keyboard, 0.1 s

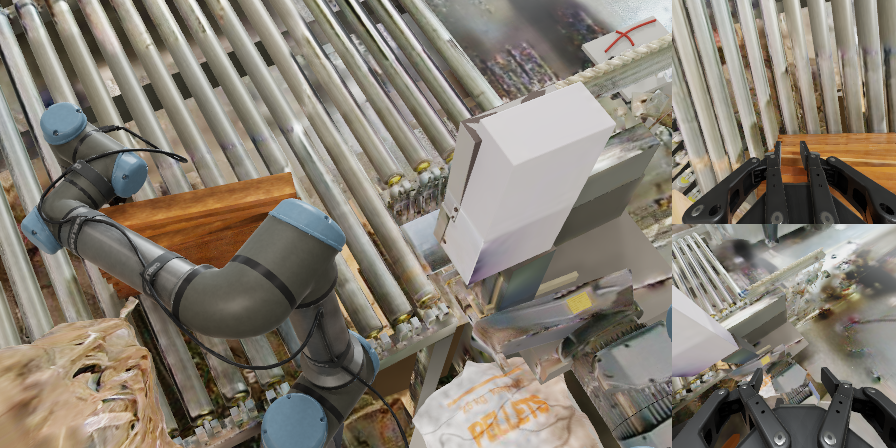R 651 1225 663, 9 87 48, 99 -1 -16, 87. L -466 1419 837, -1 100 5, 96 0 29, 32. Camera 1640, 0 87 49, 100 0 0

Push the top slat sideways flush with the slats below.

L> d2 s5
